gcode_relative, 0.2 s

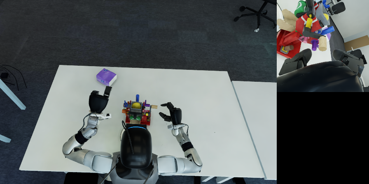R 328 -148 176, 52 82 -25, 51 -6 86, 44, tips -16 57 131, -17 111 128, -50 43 60. L 322 149 329, 85 -20 -49, 39 -39 84, 68, tips 13 42 126, 14 120 134, 45 40 55. Camera -152 3 1053, 56 -1 -83, 2 -100 3

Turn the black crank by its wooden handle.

T1 G91 G1 X0.0 Y0.0 Z0.0 A0.0 B0.0 C0.0 S41.9
T2 G91 G1 X2.9 Y9.3 Z-7.9 A2.0 B-0.9 C0.4 S75.6
